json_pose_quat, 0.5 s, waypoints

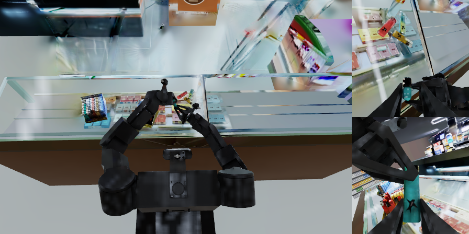R 515 -17 126, 60 78 17, 77 -51 -37, 22. L 538 0 161, 31 -60 -74, -28 -80 53, 26. Camera -146 20 1181, 49 -2 -87, -3 -100 1
{"right": {"position": [0.515, -0.017, 0.126], "rotation": [0.465, -0.622, -0.167, -0.608], "gripper": 0.022}, "left": {"position": [0.538, 0.000, 0.161], "rotation": [0.303, 0.928, -0.089, 0.198], "gripper": 0.026}}

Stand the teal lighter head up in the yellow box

{"right": {"position": [0.515, -0.017, 0.127], "rotation": [0.464, -0.621, -0.167, -0.609], "gripper": 0.012}, "left": {"position": [0.543, 0.001, 0.157], "rotation": [0.302, 0.929, -0.085, 0.195], "gripper": 0.000}}
